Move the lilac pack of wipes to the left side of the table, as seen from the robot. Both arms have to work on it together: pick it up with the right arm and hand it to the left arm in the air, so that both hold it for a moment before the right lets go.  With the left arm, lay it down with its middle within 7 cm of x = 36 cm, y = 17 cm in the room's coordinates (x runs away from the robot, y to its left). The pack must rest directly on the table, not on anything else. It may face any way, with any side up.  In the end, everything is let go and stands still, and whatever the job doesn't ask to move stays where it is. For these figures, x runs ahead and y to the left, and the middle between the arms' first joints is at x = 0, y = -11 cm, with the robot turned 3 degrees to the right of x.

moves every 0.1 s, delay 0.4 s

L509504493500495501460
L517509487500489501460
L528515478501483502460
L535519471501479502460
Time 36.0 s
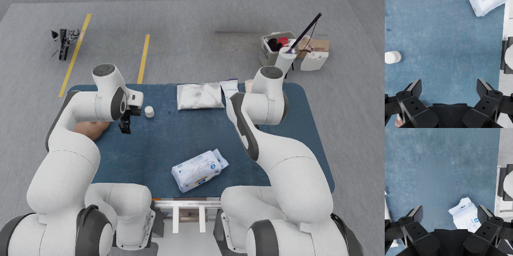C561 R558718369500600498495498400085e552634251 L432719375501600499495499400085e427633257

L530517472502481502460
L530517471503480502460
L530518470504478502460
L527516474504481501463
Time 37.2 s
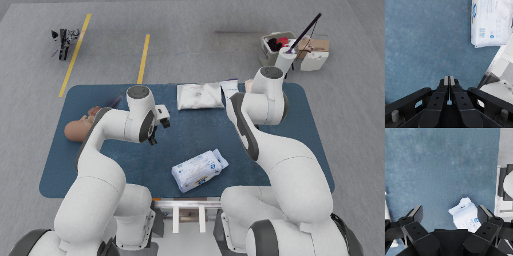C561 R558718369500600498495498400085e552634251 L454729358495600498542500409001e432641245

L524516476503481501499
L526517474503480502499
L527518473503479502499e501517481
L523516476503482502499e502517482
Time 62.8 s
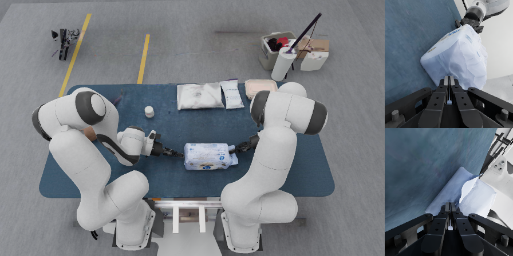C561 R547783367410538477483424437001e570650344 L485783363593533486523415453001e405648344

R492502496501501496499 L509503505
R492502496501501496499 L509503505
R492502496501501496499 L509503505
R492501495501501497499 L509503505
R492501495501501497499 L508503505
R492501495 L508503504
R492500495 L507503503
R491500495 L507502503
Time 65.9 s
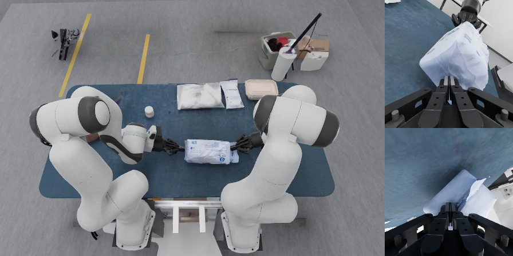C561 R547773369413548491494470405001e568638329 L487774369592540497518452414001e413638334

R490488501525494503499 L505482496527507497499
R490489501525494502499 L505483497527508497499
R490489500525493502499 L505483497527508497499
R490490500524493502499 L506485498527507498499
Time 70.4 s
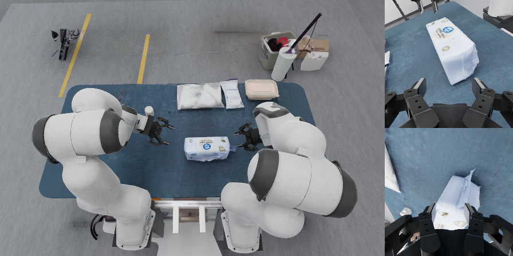C561 R553757373444580521522539411049e554626281 L471759381581558490470526408075e429628315

R476497496494513482507 L474473504489492514500
R479499498495512484500 L477477501490493512500
R483500500496511486500 L479481498491495510500
R483500501496511487500e478506496 L480483496491496508500
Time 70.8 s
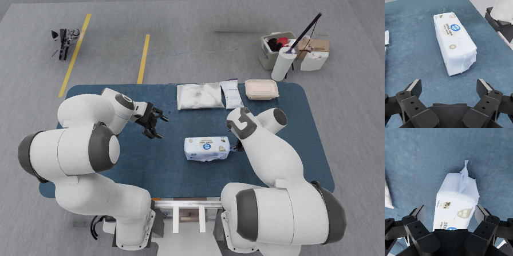C561 R543753371466592518517525405081e545629266 L465748385570570488476507403085e427626303

R484498504497509488500e479505498 L481484495492496507500
R487496506497508490500 L483488493494498505500
R491495507498508491500 L486492492495499503500
R493495507497507493500 L487494490496500502500
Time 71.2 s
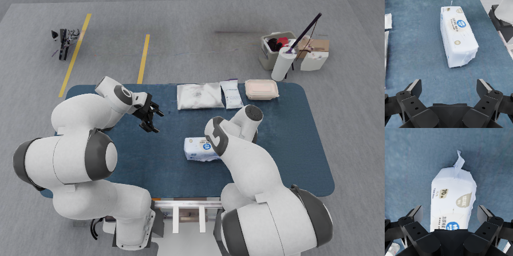C561 R534754369482597514512516402085e539631261 L461742389562577487483497402085e426625298

R493495506497506494500 L488495490497500502500
R493495505497506495500 L488496490497500502500
R492495505497506495500 L488496490497500501500
R491496505496506495500 L488496490
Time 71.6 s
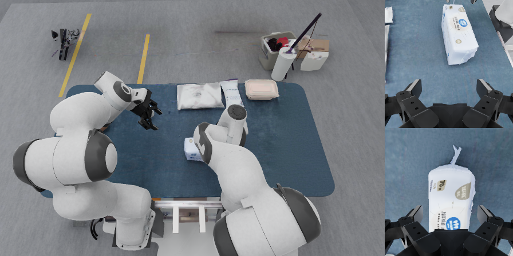C561 R529755369492599512508513401085e534632261 L459740390560579486486493401085e426625298

R494496505497505496500 L487496490
R496496505497504498500e491501505 L488496490
R499496505497503499500e493500505 L488496490
R500496505498503499500 L489495492
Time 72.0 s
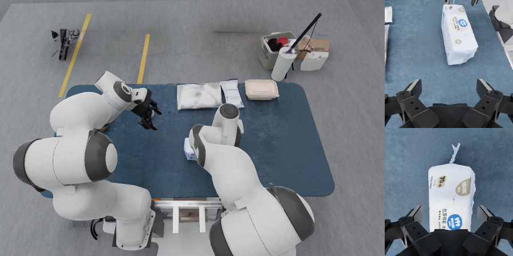C561 R527755369497599511505511401085e532633261 L459740390560579485486492401085e426625298

R499495505498503500500 L493495495
R498495504498503500500 L497497497
R498495504498503500500 L500498498
R498495504498503500500 L500500498
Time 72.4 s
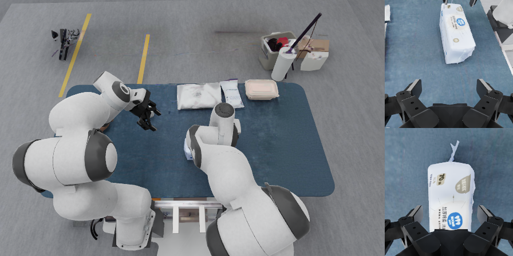C561 R526755369499599510504510401085e530633261 L457740388559579484486490402085e426625298

R498495504498503500500 L500500498
R498495504499503500500 L500500498
R498495504499503500500 L500500498
R499495504499503500500 L500500498
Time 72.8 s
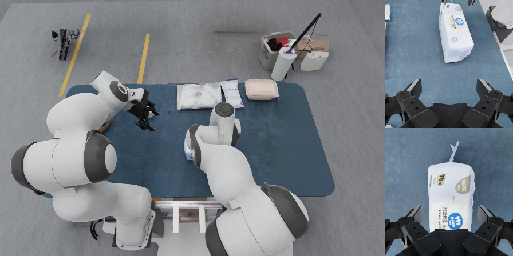C561 R526755369500600510504510401085e530634261 L456739388559579484486490402085e426625297

R499495504499503500500 L500500498
R499495504499503500500
R499495504499503500500
R499495504499503500500
R499496504
R499497503
R500498502
hold
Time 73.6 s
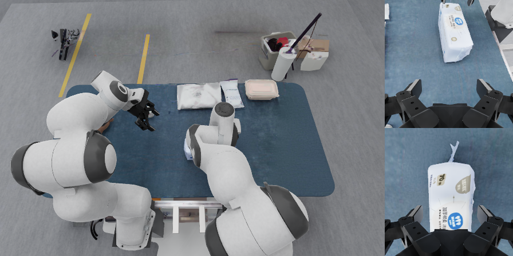C561 R526755369499600510503510401085e530634261 L456739388559579483486490402085e426625296

hold
hold
hold
hold
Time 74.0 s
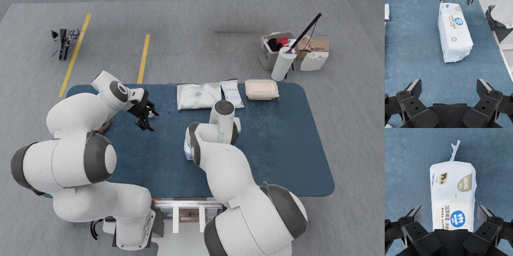C561 R525754370499600509501509400085e529634262 L456739388559579483486490402085e426625296

hold
hold
hold
R499505499
R497510498
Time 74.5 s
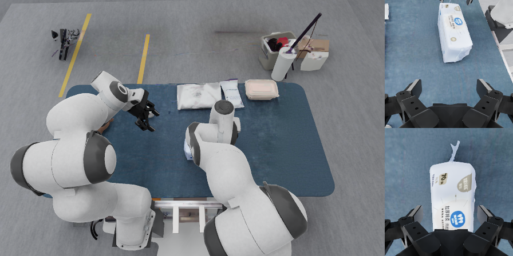C561 R526754370500600509501509400085e529634262 L456739387559579483486490402085e426625296

R497515498
R498518500
R499520502
R501522503
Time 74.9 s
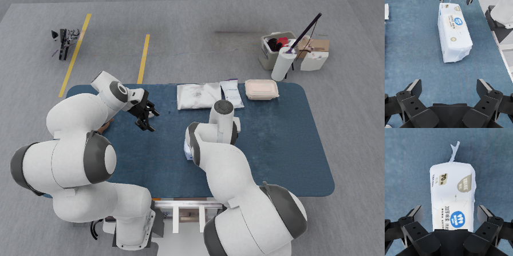C561 R526754370500600509501509400085e529633262 L456739387559579483486490402085e426625296

R501523503
R502524503
R502524502
R502524502
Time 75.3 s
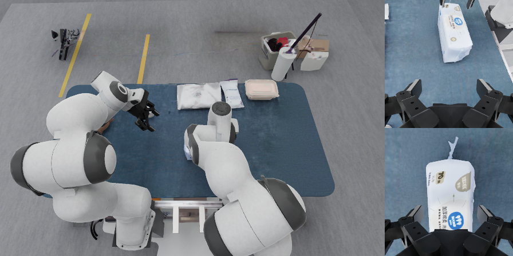C561 R524757369501600507502507400085e529632266 L456739387559579483486490402085e426625296

R502523501
R502521501
R503519501e502496524
R503517501e502497522
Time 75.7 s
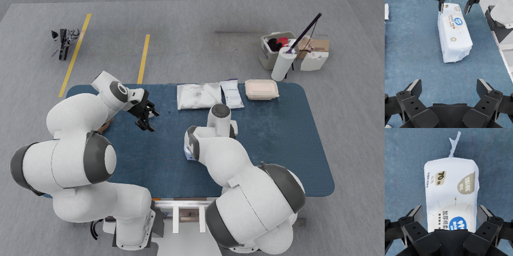C561 R524762370500600507502507400085e530630273 L456739387559579483486490402085e426625296

R503515502
R503514502
R503512502
R503510502
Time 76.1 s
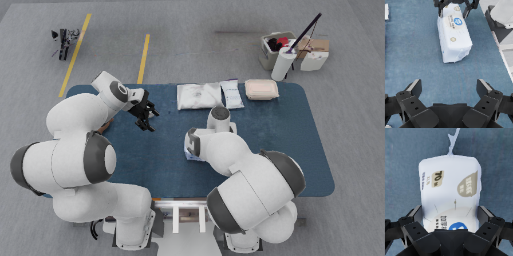C561 R524767370500600507501507400085e531629279 L456739387559579483486490402085e426625296

R503507502
R503506501
R503505501
R503504501
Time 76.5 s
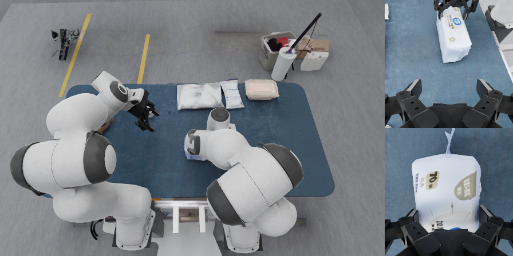C561 R524770371500600507501507400085e531629283 L456739387559579483486490402085e426625296

R503504501
R503504501
R503504501
R503504501
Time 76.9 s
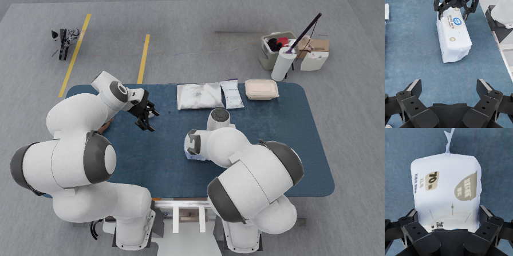C561 R524771371500600507501507400085e532628285 L456739387559579483486490402085e426625296

R503504501
R503504500
R503503499
R503503499
R503502498
R502501498
R502501498
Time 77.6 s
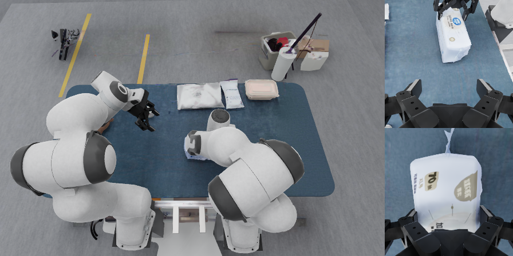C561 R524771371499600508501508400085e532628286 L456739387559579483486490402085e426625296

R502500498
R502500498
R502500498
R502500498
